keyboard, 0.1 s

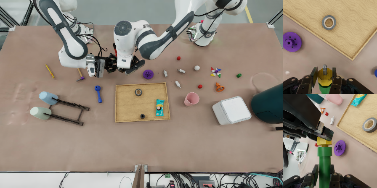R -148 765 488, 86 47 19, -32 79 -53, 24. L -100 746 436, -6 100 5, -78 -2 -62, 30. Camera 933, -2 94 34, 100 2 0

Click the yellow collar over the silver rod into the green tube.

R> x23 L> a2 f1 w2 x29
